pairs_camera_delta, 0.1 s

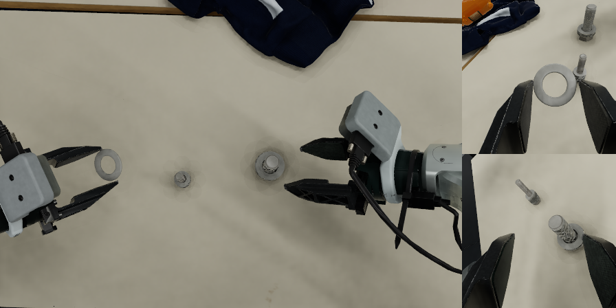R 81 15 594, -88 -5 48, 38 -68 62, 52. L -145 16 580, 79 -34 50, 42 91 -4, 35. Camera 683, 0 -13 -99

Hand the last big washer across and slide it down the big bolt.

R: position x=+1 y=-5 z=-17 rotation rx=-6.5 ry=-10.5 rz=+2.4 grip=+1 | L: position x=+35 y=-1 z=-29 rotation rx=+8.3 ry=+8.6 rz=+2.4 grip=-35
